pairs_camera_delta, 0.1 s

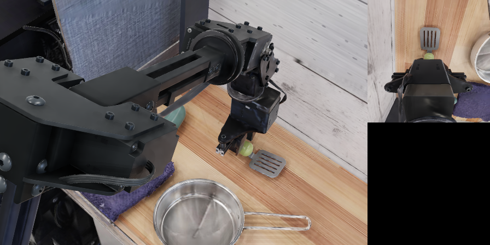R 69 19 624, 2 60 80, -56 67 -49, 19. Camera 528, 0 -61 -79

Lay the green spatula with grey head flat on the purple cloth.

position x=-17 y=-22 z=-27 rotation rx=-0.1 ry=+0.1 rz=-0.1 grip=-19
